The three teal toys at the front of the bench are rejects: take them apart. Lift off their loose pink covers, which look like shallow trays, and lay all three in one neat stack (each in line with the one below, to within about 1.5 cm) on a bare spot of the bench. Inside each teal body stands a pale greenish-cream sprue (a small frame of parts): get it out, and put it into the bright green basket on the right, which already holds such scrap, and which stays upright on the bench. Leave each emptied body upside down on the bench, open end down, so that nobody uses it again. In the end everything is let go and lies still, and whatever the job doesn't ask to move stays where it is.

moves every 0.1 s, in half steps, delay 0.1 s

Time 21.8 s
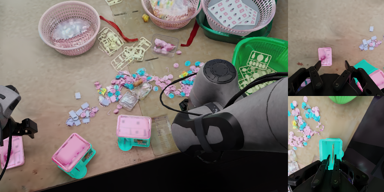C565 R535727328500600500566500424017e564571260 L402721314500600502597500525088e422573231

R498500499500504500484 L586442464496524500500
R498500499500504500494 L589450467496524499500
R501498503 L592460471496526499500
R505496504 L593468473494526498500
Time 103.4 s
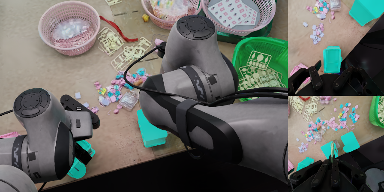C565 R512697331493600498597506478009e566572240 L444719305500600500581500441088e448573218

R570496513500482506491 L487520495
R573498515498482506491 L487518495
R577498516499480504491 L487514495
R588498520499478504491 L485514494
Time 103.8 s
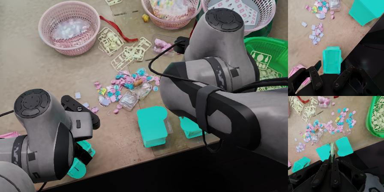C565 R524697336490599498598510485009e568572240 L444720305501600500581499441088e446573220

R575498515499480504491 L485512494
R578498514499480504491 L485512494
R580498515499478504491 L488512493
R589498519497476503491 L491508495
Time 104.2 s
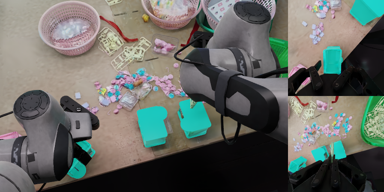C565 R535697341487599498599512492009e569572241 L443721305500600500581500442088e446573220

R572500512497480501491 L495504496
R573500515497480503491
R575502517497478503491
R585500523497476503491
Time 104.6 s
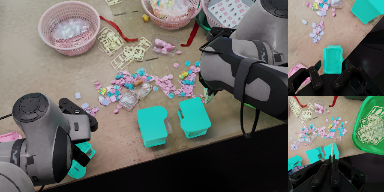C565 R546696344486599499599514500009e571571242 L442722304500600500582500442088e446573221

R570500520495480502491
R572498525494480504491
R573498527494478504491
R582498531493476506491
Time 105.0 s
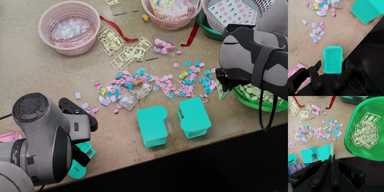C565 R558697348485599499599515507009e572571245 L442722304500600500582500442088e446573221

R567498525494480504491
R571498527494478504491
R572498529496478505491
R582498533495476507491
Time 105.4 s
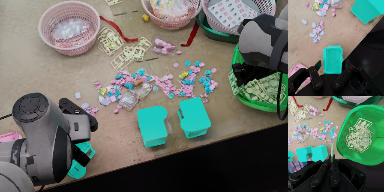C565 R569697352484599498598516514009e574570250 L442722304500600500582500442088e446573221

R567498525495480507491
R571504527495480507491
R574508530496480505491
R582510533496480505491
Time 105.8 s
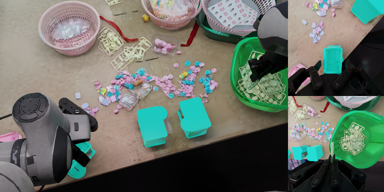C565 R580697356482598498596518520009e576570256 L442722304500600500581500442088e446573221

R567508527494484504491
R561520525493486506491
R552526522493488506491
R546530519493490506491
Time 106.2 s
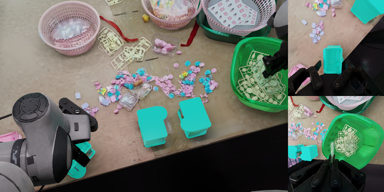C565 R590699360481598497595519524009e578571263 L442722304500600500581500442088e446573221

R540528519494490504491
R532524518496492505491
R525518518498492506491
R520514516498492506491
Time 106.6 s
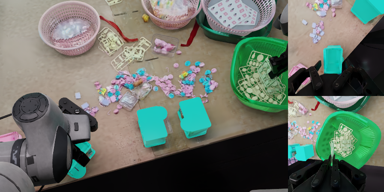C565 R596703362481598494595520525009e579572270 L442722304500600501581500442088e446573221

R516512515500494506491
R512512513500494506491
R510514512500494506491
R510514512502494507491
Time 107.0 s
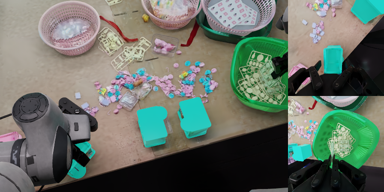C565 R599706363481598493595520525009e580573273 L442722304500600501581500442088e446573221

R508512514502494507491
R504508512502496505491
R500504513502496505491
R498502512502496505491
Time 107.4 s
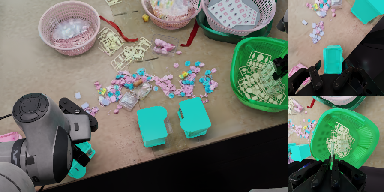C565 R601707363481598493594520526009e581574275 L442722304500600501581500442088e446573221

R498500512502496505491
R496500511502496505491
R496500509502496505491
R498500506
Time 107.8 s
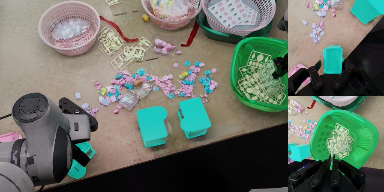C565 R601707364480598493594521527009e581574276 L442722304500600501581500442088e446573221

hold
hold
R494498498
R495498496
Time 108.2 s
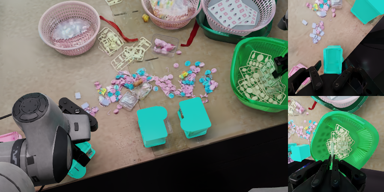C565 R601708365479598494593522528009e581574277 L442722304500600501581500442088e446573221

R497498497
R500498496
R500498496
R500498496
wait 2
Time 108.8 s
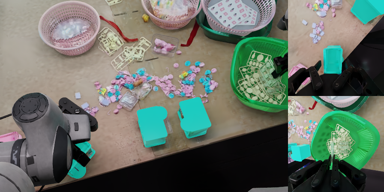C565 R600708365479598493593522528009e581574277 L442722304500600501581500442088e446573221

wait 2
R500510500 L501504503498502499500
R500520500 L502506507498504499500
R499540502 L502506507
R499558502 L502506507
R501570503 L502506507
R502574505 L500506506
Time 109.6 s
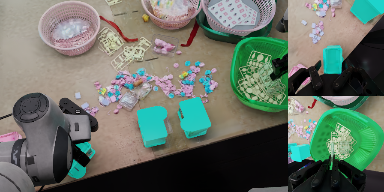C565 R600711364478597492593524527009e582575279 L442722304500600500581500441088e446573221

R503566503 L502506507
R503554503 L504504508
R503536503 L504502506
R503522503 L504502506
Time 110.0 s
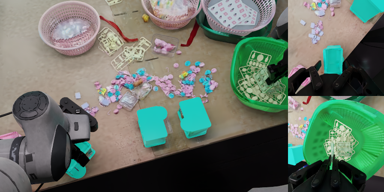C565 R600719364477597492593524527009e582577285 L442722304501600499580499440088e444573223

R505514504505500498520 L501504503
R505510504505500498520 L499504502
R504510501503500499519 L497506501
R501510498501500498511 L497506501
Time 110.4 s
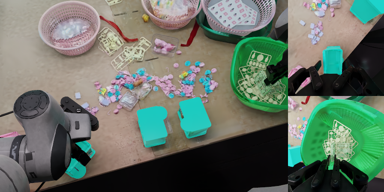C565 R600720365478597493593523528022e583577286 L442723305501600499580499440088e443573224

R501496498 L497510501
R501484498 L498510499
R502458501 L498512499
R502436501 L498512499
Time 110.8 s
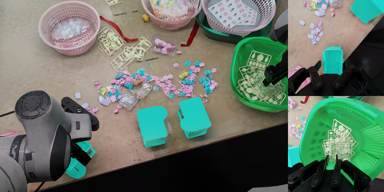C565 R600721365478597493593523528028e583577286 L442724305501600499580499440088e441573225

R491412496 L497514497
R481396489 L497514497
R461398479494500504500 L498512495
R444408473493502506500 L498510495
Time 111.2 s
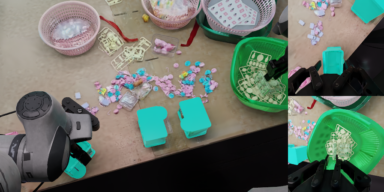C565 R598712366477597495593523529028e582575280 L442725306501600499580499440088e438573228

R427430466489502513500 L498508495
R415450464487504517500 L496506494
R405466462487504523500 L496506494501500503460
R401474461486504527500 L496506494501500503460
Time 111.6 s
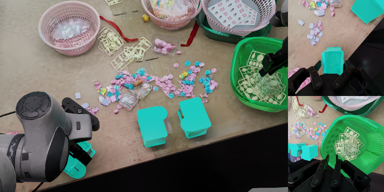C565 R589703364470595493591530530028e580573273 L443726306501600499580499440087e436573229

R400476460485504529500 L496506494501500503460
R401476463487502529500 L496506492501500503460
R402474465489500530540 L495496492501500503460
R403472463489498530540 L495486492501500503460
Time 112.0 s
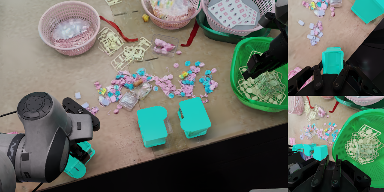C565 R575702360457590488586544525029e579573273 L443726306501600500580499440071e437573228

R403470463488498532540 L496466494503498499460
R401470463488498532540 L495448496503498497490
R402472465488498532539 L496438499506492485490
R402474465489498530530 L500436500507486475490
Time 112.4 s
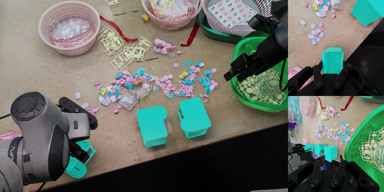C565 R560699356444581485578558523063e578573273 L443723306505600501582497443071e440573225

R402476465489498530521 L506438502509482465490
R402476465488498532512 L510444502509480459490
R403478468488496532500 L516448502509480454490
R405478469488496532500 L520450503508480450490
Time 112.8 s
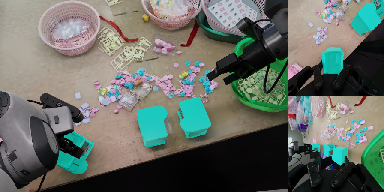C565 R546697352432571482568571520088e577573273 L442716307520598506587485454071e444572218

R405480469486496531500 L525448507508480450490
R403480468486496531500 L528446511509480448490
R403480468486496531500 L532444516507482447490
R402478470488496532500 L535442520508482445490
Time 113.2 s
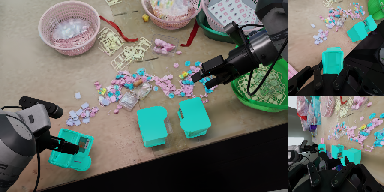C565 R532695349422559479556581517088e576573276 L442712307541591511587465466071e441572217

R402478470488496532500 L537440527506482445490
R404478470487496534500 L537440533507482443490
R405478469487496534500 L535440539505482442490
R405478469487496534500 L531442542505482440490
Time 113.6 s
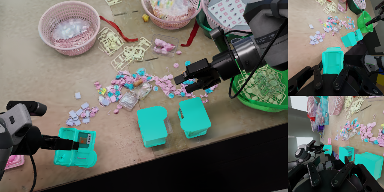C565 R518693345414545476543589513088e575575280 L445707307559579516580445476071e438571218

R405478469488496532500 L528442545505484440490
R404476470488496532500 L525442546504484438490
R404476470487496534500 L525442548504484438490
R404476470487496534500 L524442550504486438490
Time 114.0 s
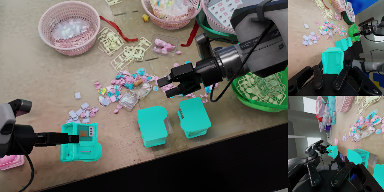C565 R506691342409532475530595510088e573576284 L447703309574565520568428485071e432571222

R407476469487496534500 L522442549502486439490
R406478471487494534500 L520440550502488439490
R406478471488494532500 L518440549500488438490
R405478473489494530500 L515438551500488438490
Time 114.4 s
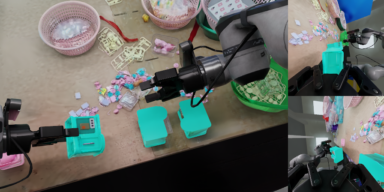C565 R491689337404514474514599505088e570579291 L450698312588541523544410493071e420573230

R406478477491494524500 L513440552498488437490
R411480481493494519500 L511442551497490441490
R428480486495494513500 L506448547499492452490
R440480488496494509500 L502450546500492461490
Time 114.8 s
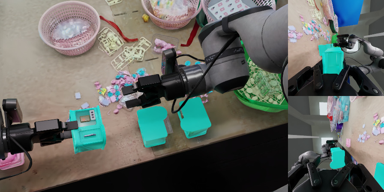C565 R479689334404504474504600502088e568582296 L453694314594521525522403498071e410577237

R450482492497496507500 L501450543501494468490
R455486494498496506500 L500450540504494474490
R458490493e475504499 L499452536504494478490
R463492495e475504499 L498456533505494481490
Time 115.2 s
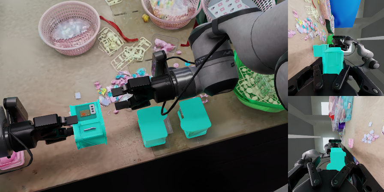C565 R472687332404500474500600501088e565583297 L454691317596508526507400502071e403581242

R468494494 L495460530506494485490
R472492496 L494462528507494488490
R473494498 L493464525508494490490
R474494501 L493466525507494492490
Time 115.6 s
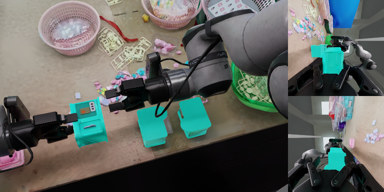C565 R468687330404500473500600500088e563583297 L455690318596504526504400503071e401582243

R477496500 L493466525507494492490
R480496501 L495466524507494492490
R485496501 L495472519507496494490
R487496501 L496482511
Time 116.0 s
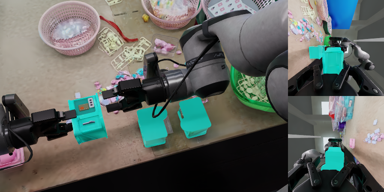C565 R466687330404500473500600500088e562583296 L454688319596502528501400502071e401582243

R489494502 L498492506
R489494502
R489496502 L503500497
R493496502 L505502498
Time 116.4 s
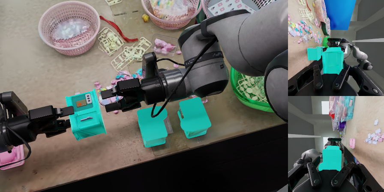C565 R465686330404500472499600501088e562584297 L453685321596499529499400500071e401582243

R497498501 L505502498
L503502497
R504498501 L503502497
R502496501
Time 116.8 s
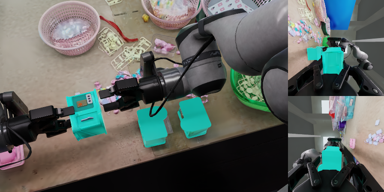C565 R464687330404500472500600501088e561584297 L454685321596499529499400500071e401582243

R503496499
R501496498
R501496496
R501496496
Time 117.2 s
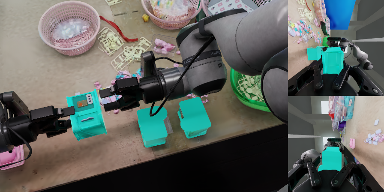C565 R464687331404500472500600500088e561584297 L454685321596499528499400500071e401582243

R501496498
hold
hold
hold
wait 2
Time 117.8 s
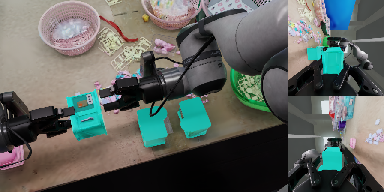C565 R464686330404499472499600500088e561584297 L454685321596500528500400500071e402582243

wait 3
R500498496503500499500
R498498493504500500500
R498498493
R496498492
R496498492
R496498492
R496498492
R496498492
R496498492
R496500494
R498502495
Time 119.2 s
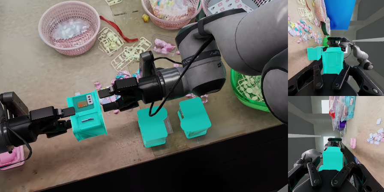C565 R464686330404499471499600500088e561584297 L454685321596500529500400500071e402582243

R497504497
R497506497
R494506498
R492506499
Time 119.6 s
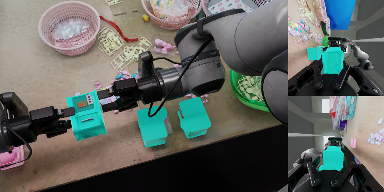C565 R463685329404499471499600502088e561584296 L454686321596500529500400500071e402582243

R489504500
R489504500
R487504501
R486504503
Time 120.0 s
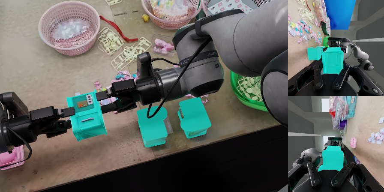C565 R462685328405500470499600502088e560583296 L454686321596500529500400500071e402582243

R486504503
R490504505
R492504505
R493504508
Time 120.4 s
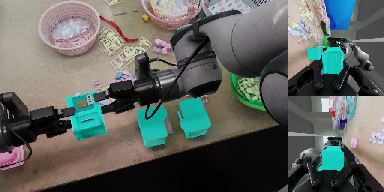C565 R461685327405500470499600502088e560583296 L454686321596500529500400500071e402582243

R495504509
R495504509501504498460
R495504509501504498460
R494502504501502498460
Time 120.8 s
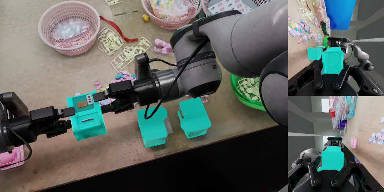C565 R461686328404500471500600502081e560583296 L454686321596500529500400500071e402582243

R495500502500502500460
R496498500500500500460 L500500500500500500518
R496498500500500500460 L501500498500502500518
R496498500500500500460 L503500499500502500518
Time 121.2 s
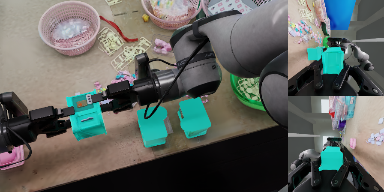C565 R460686328404501471500600502074e560583296 L453686321596500529500400500071e402582243

R498498499 L503500499500502500511
R511500504 L493500497
R522502508 L481500493
R536510513502500490490 L460498487
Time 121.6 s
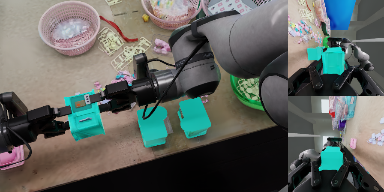C565 R459686328404501471500600502074e559583295 L453686321596500529500400500088e402582243

R546518515505500481490 L439496479
R535526509508498467490 L418490473496502511500
R522528498508498456490 L404480470492502522500
R507526488508496450490 L401470467487502534500
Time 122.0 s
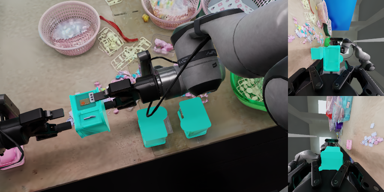C565 R462690332404511474510599507074e560582293 L447687319595504530504400500088e402581240

R495524479510496446490 L402462465485504541500
R495526474510496446490 L406460465482504547500
R499530474510496446490 L407464463481502551500
R507534475508498445490 L411468464479500550500
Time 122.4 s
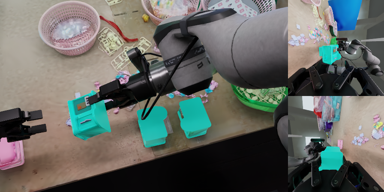C565 R460694331410537476534593514074e559577283 L433683316593522529522403504088e410575231

R510538478508498445490 L413470465480500548500
R513540482508500445490 L424476469483500539500
R513542482510500446490 L435482474485498529500
R515542484510500446490 L454492481487498517500
